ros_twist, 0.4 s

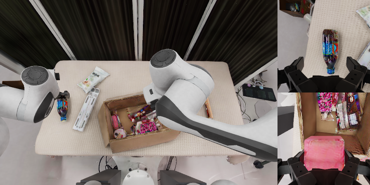R 392 -113 230, -10 -25 -96, 95 26 -17, 70. L 444 460 167, 11 35 -93, 25 -92 -31, 85. Camera 190 28 862, 40 1 -92, 2 -100 0

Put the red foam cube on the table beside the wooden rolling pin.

right_twist: {linear: {x: -0.035, y: -0.137, z: 0.000}, angular: {x: 0.01, y: -0.01, z: -0.56}}
right_gripper: {position: 0.030}
left_twist: {linear: {x: 0.000, y: 0.000, z: 0.000}, angular: {x: 0.00, y: 0.00, z: 0.00}}
left_gripper: {position: 0.085}
